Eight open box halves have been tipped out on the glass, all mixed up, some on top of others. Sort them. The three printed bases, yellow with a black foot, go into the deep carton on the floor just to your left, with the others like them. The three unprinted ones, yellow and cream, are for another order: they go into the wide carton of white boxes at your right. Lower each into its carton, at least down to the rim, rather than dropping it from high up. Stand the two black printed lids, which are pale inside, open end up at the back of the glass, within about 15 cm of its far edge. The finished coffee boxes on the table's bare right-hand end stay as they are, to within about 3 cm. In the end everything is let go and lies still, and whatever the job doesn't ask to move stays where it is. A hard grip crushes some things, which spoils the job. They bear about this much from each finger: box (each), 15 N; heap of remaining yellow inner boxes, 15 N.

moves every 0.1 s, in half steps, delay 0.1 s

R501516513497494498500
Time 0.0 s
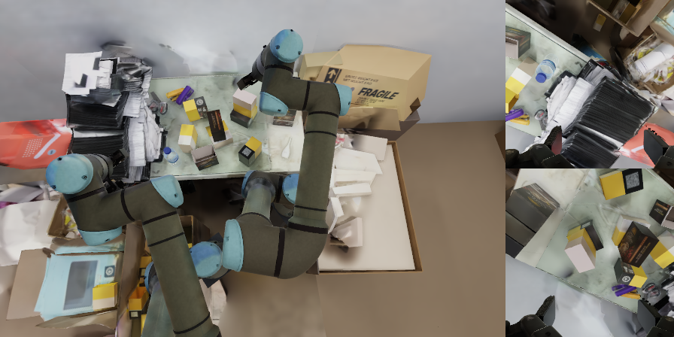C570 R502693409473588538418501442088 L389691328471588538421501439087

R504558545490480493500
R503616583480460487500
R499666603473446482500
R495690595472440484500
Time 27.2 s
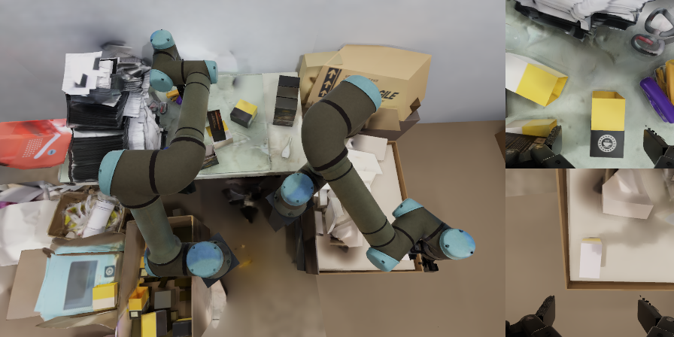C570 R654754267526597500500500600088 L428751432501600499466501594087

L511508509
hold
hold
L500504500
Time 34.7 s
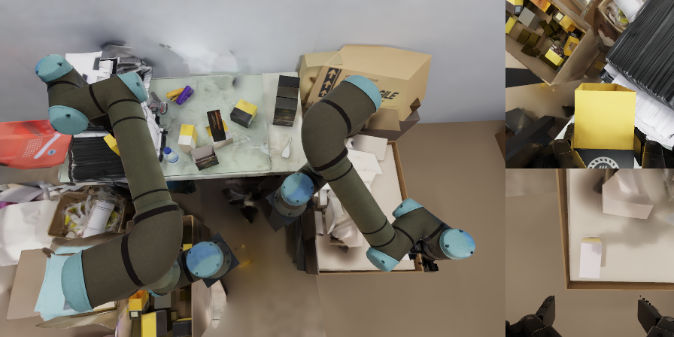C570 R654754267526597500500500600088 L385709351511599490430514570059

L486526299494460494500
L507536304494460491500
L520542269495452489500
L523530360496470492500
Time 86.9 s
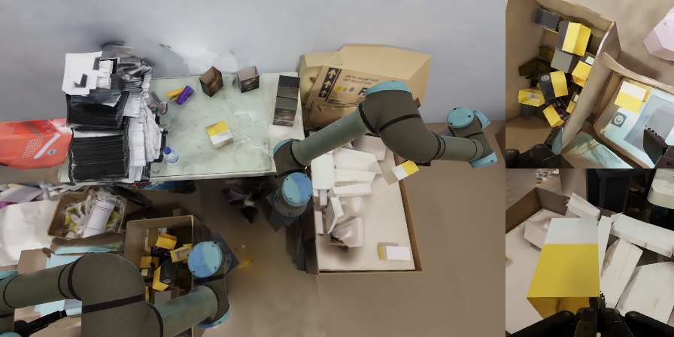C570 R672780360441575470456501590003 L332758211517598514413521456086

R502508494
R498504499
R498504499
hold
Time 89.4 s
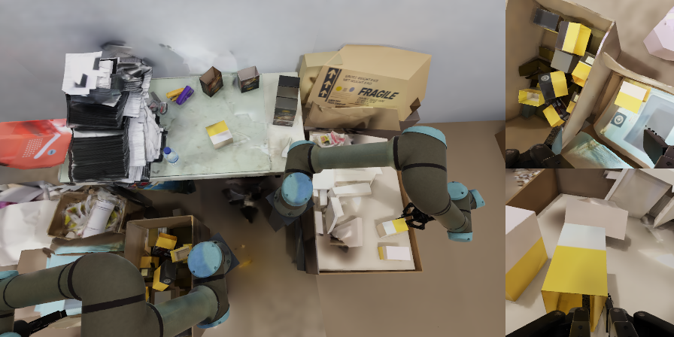C570 R676820303432571482474500597021 L332758211517598514413521456086

hold
hold
R518480505
R558432517
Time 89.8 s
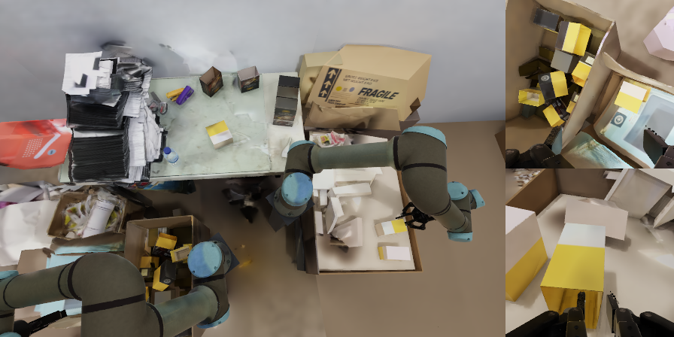C570 R676819303432571482474500597026 L332758211517598514413521456086

R588388529
R578394530
R536448519
R508488506
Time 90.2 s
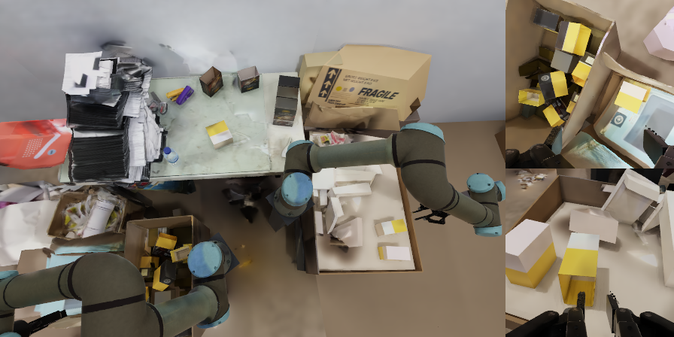C570 R689803307433572482474500597026 L332758211517598514413521456086

R497504501
R497504501
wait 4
R501498510
R499488538500494500500
R495474580500486500500
R487458628501480498500
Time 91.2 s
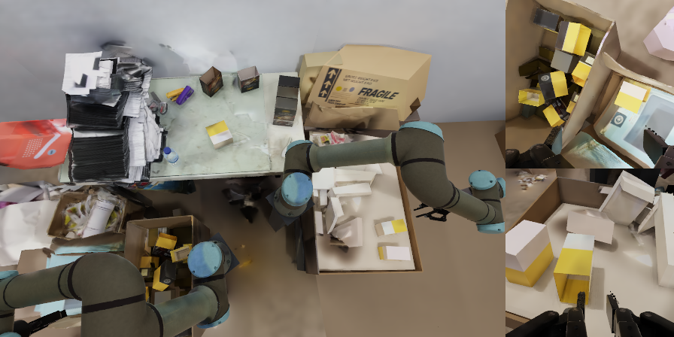C570 R689801314433571480471500596026 L332758211517598514413521456086

R477444667501474498500
R458432698501470498500
R436424721498464499500
R406416737499460497500
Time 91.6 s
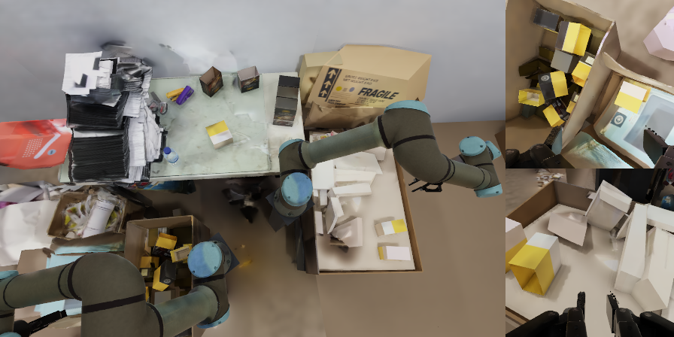C570 R683792343437572470456500590026 L332758211517598514413521456086

R377412745501456498500
R343408742501454498500
R315408730500452500500
R372440643500468500500
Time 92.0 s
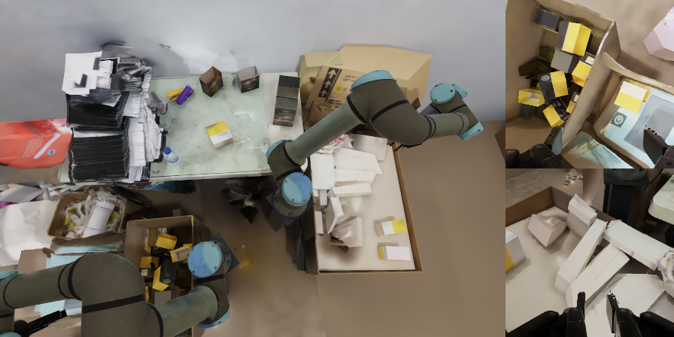C570 R660777387448572454433500574026 L332758211517598514413521456086

R357440626501468498500
R321434626501464498500
R339440610501468498500
R336442589500468500500
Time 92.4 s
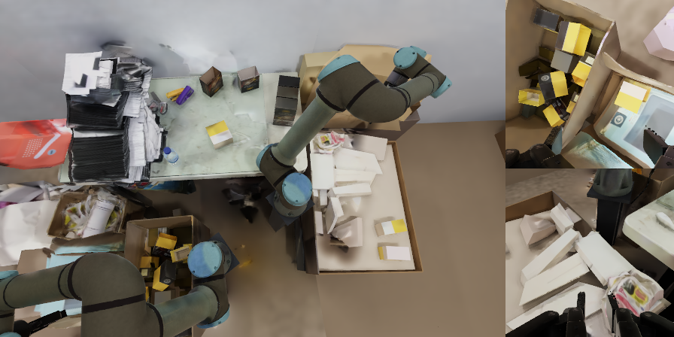C570 R626764415462572442416500555026 L332758211517598514413521456086

R310438578500464500500
R235420589500452500500
R248426552503454499500
R262432523502458501500
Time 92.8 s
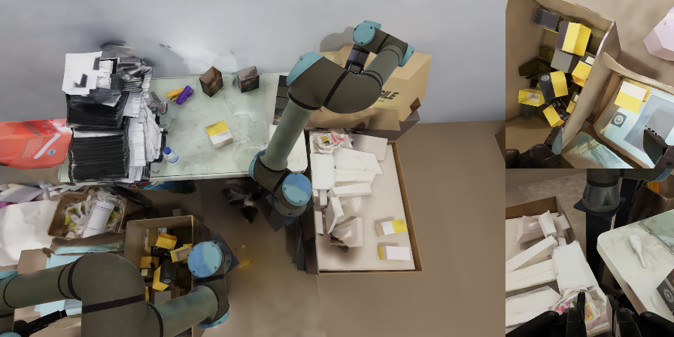C570 R587752428477572435405500532026 L332758211517598514413521456086

R285440500500460500500
R312448484500466500500
R342456475501470498500
R376464471502476501500
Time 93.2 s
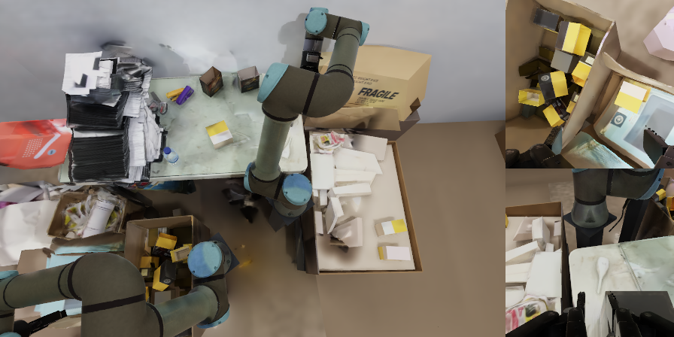C570 R555744428491572431401500512026 L332758211517598514413521456086

R409474474500482500500
R446484481500488500500
R477490492
R495496497
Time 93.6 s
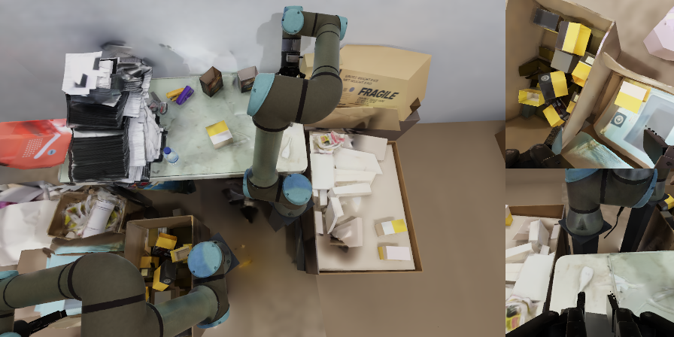C570 R539740424499572431400500501026 L332758211517598514413521456086

hold
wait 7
R483506511500498500500
R436526535500488500500
R366556562500476500500
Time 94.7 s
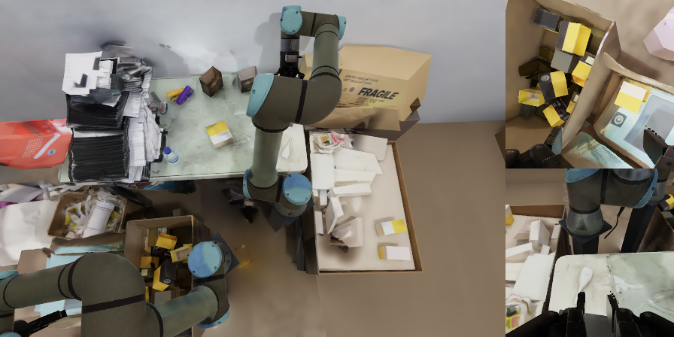C570 R537740425500572431400500500026 L332758211517598514413521456086

R296586569500464500500
R247608556498460499500
R224620526498458499500
R230620495498460499500
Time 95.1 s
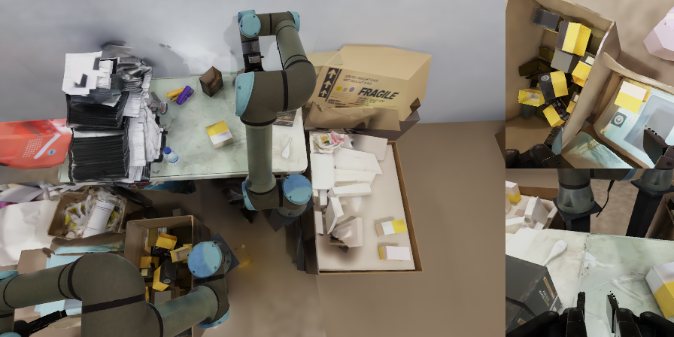C570 R500755436515572433402500478026 L332758211517598514413521456086

R273604470497466501500
R351572469497478501500
R433534482500490500500
R484510495
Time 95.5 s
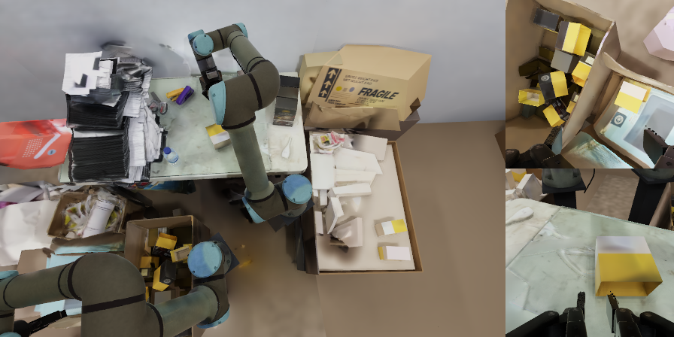C570 R464772432528572436408500460026 L332758211517598514413521456086

hold
hold
hold
R504524486499500502500
R517576452497498505500
